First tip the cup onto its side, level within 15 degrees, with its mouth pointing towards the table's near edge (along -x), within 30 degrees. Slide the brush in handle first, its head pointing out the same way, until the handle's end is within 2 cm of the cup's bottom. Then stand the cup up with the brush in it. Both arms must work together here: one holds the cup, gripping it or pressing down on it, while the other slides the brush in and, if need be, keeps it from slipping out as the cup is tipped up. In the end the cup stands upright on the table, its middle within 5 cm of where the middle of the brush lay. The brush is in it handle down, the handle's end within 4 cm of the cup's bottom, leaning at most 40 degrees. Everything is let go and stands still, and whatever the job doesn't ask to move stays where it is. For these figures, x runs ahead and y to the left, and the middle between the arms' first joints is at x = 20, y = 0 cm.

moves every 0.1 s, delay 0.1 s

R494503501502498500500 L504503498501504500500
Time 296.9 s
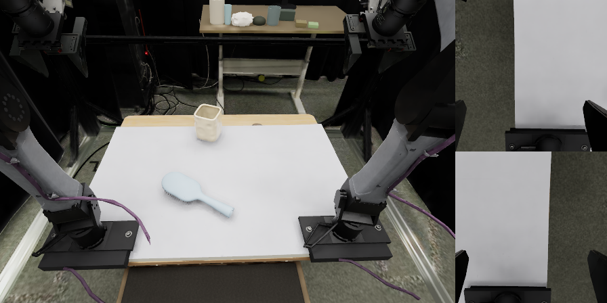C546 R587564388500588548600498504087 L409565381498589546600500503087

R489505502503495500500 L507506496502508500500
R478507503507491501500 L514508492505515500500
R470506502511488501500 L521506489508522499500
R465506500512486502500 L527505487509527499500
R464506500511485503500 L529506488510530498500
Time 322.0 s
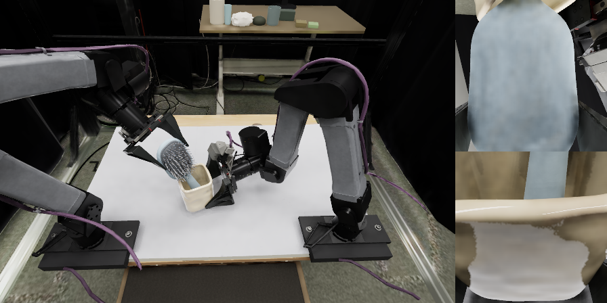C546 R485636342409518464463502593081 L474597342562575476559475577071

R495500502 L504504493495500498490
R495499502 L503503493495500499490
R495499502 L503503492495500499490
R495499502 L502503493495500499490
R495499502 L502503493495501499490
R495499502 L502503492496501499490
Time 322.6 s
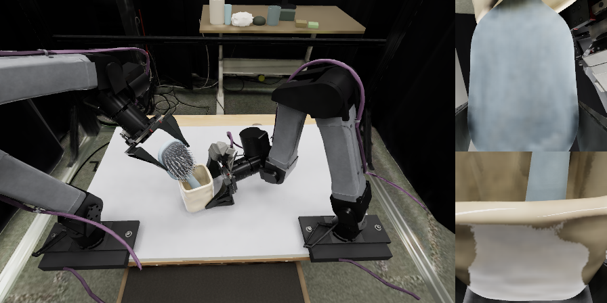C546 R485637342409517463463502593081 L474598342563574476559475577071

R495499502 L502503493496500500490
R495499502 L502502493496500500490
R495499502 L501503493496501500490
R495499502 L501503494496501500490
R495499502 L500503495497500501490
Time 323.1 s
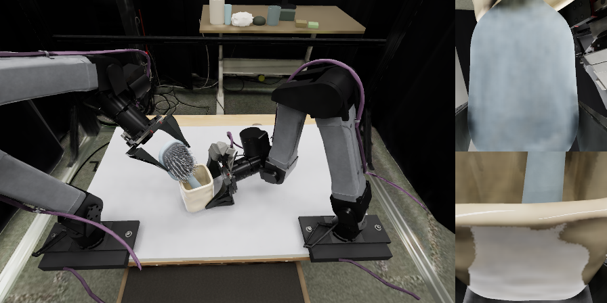C546 R485637342409517463463502593081 L475598341564573475559475577071

R495499502 L500503497
R495499501 L499503498
R495499502 L499503499
R495499502 L498503499
R497499501501501500514 L498503499499500502517
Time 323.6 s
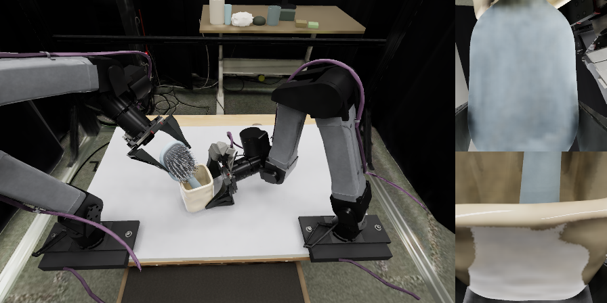C546 R485637342409517463463502593081 L475597341565572474559475577071

R500499501501500500507 L498503500499500502517
R502497503501500500505 L496498501500499502514
R504492506 L497490505
R508490507 L494482508504499500500
R513489510 L491475511506499500500
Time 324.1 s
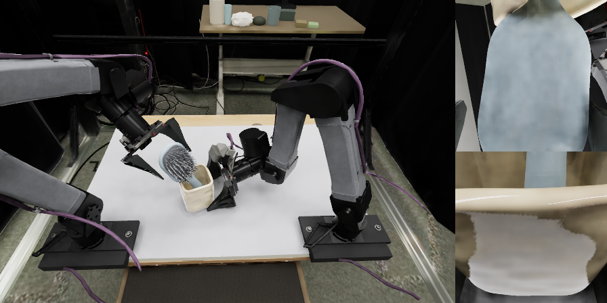C546 R486638341409518462462503592086 L474600339561574471560481578087

R516489511 L489471515510499500500
R517488512503501502500 L488470516512500499500
R520481513504501500500 L485468516517500499500
R523473514506501499500 L482466515521499500500
R521466515509501500500 L483469513523499499500
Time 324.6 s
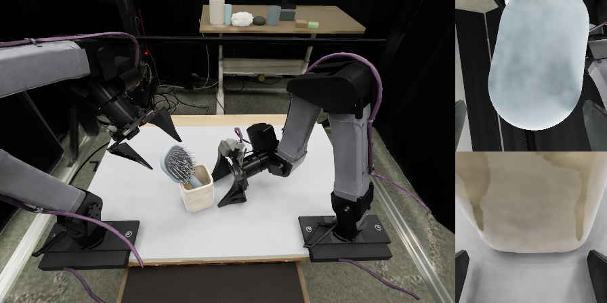C546 R495637344410522461463511592086 L468592340557578474558483579087

R515463516513499503500 L486474511522499499500
R509463516515498505500 L489479509518499499500
R502463520517498507500 L492481508515500499500
R498465521517498507500 L493482508514500498500
R497468519515498507500 L494483508513500498500
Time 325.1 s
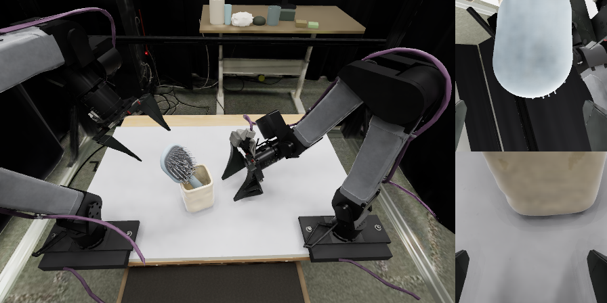C546 R505631345413530461464515592086 L463587342555582489557472577087

R497471518514498507500 L495483507512500498500
R497472517512499506500 L496483506511500498500
R497472516512499506500 L497483506511500498500
R496471516512499506500 L496483506511500498500
R497472516511499506500 L496482506511500497500
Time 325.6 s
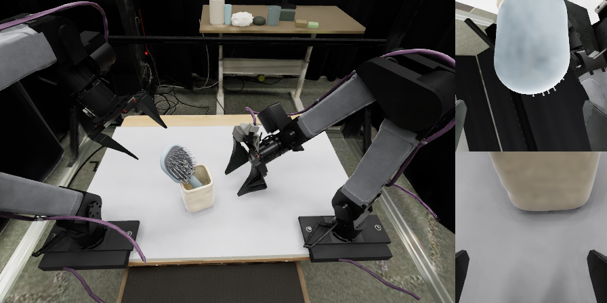C546 R507627346414532461463512592086 L462585342555584494557468576087

R495475516511500506500 L497484506510500497500
R494477515510500506500 L499485506510501497500
R493479513509500506500 L499485505509501497500
R493479512509500506500 L499486505508501497500
R494479512508500506500 L500486505508501497500
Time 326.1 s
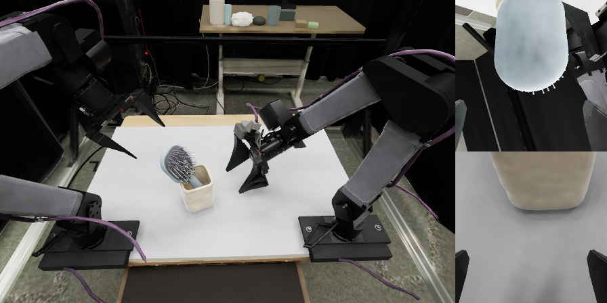C546 R507626347414533462463510592086 L461585343554584496556467576087

R494480512508500505500 L500488504507501498500
R494483510507500504500 L501492502504501498500
R497491505504500503500 L501496501
R499497501
hold
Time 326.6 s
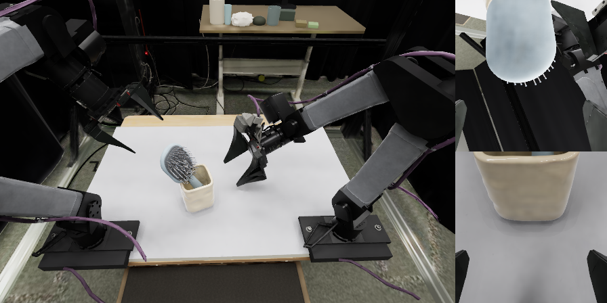C546 R506621350412531464463502593086 L461581344556583502556461573087

hold
hold
hold
hold
hold
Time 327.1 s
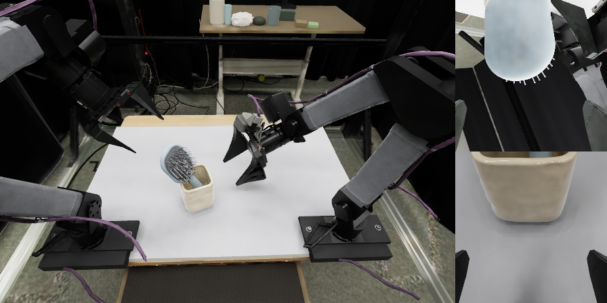C546 R506621350412531464463500593086 L461581344556583502556460573087

hold
hold
hold
hold
hold
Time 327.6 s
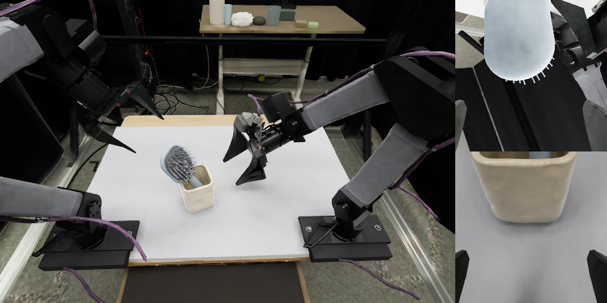C546 R505620350412531464462500593086 L461581344557582502556460573087

hold
hold
hold
hold
hold
